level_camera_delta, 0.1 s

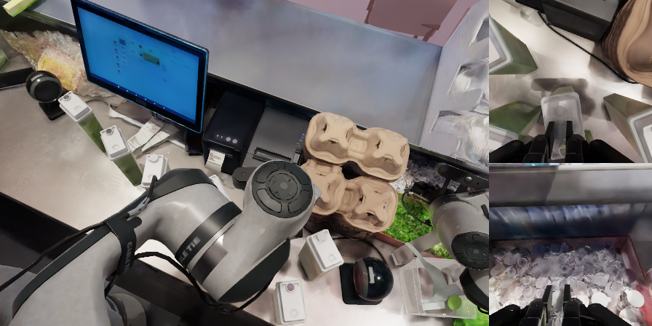R 499 840 349, 30 71 63, 90 1 -44, 17. L 40 694 179, 0 99 11, 100 0 1, 17. Camera 906, 0 89 45, 100 0 0

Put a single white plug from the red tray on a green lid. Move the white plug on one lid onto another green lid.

R501505499499501499483 L500500500500500500483
